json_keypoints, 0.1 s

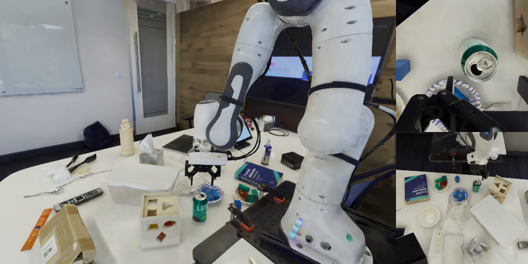R 379 79 182, 0 0 -100, 65 76 0, 79. Camera -100 559 650, 69 -64 -34, -67 -74 4
{"arm": {"points": [378.7, 79.5, 301.6, 346.8, 41.9, 181.5, 411.1, 117.1, 181.6]}}

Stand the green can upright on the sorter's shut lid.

{"arm": {"points": [380.3, 80.8, 266.9, 347.9, 43.5, 146.8, 413.2, 118.0, 146.9]}}
